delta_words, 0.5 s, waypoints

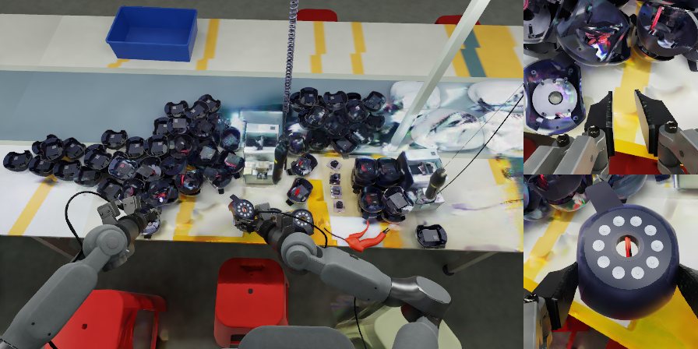R -55 1057 441, -51 63 59, 86 36 36, 75. L -336 1008 431, 12 79 60, 92 -32 24, 18. Camera 1148, 0 87 49, 100 0 0

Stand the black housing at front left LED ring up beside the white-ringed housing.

R left 1 down 37 away 1 cw 3 tipright 22 close 13 L left 26 down 57 away 22 tipnear 9 ccw 7 tipleft 17
